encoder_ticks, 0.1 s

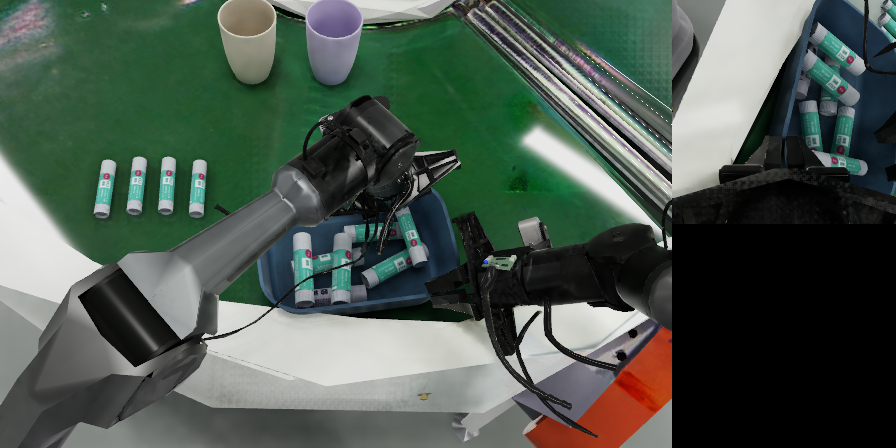R joints -1 94 -37 63 46 12, 266 -167 71, 20 63 -75, 81 33 49, 4. L joints -48 142 -133 1 67 -66, 382 -120 85, 27 -23 -93, -25 92 -30, 26. Camera 3 2 730, 47 -7 -88, -3 -100 6
2034,3112,1631,2767,2573,2183,4,1496,3664,532,2062,2805,1301,26

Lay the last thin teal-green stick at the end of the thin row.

2034,3112,1631,2767,2573,2183,1,1481,3663,557,2055,2779,1301,32
